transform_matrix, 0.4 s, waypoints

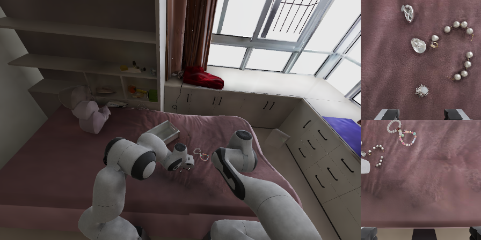R 337 -280 356, 4 2 -100, -1 -100 -2, 78. L 438 -15 93, 4 -3 -100, -3 -100 3, 40. Camera -111 -7 1148, 71 1 -71, 4 -100 3
right matrix: 0.999 -0.007 0.037 0.337 -0.008 -1.000 0.017 -0.280 0.037 -0.017 -0.999 0.356; gripper: 0.078
left matrix: 0.999 -0.031 0.040 0.438 -0.030 -0.999 -0.034 -0.015 0.041 0.033 -0.999 0.093; gripper: 0.040

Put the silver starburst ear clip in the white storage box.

left matrix: 1.000 -0.023 0.009 0.446 -0.023 -1.000 -0.002 -0.022 0.009 0.001 -1.000 0.035; gripper: 0.042
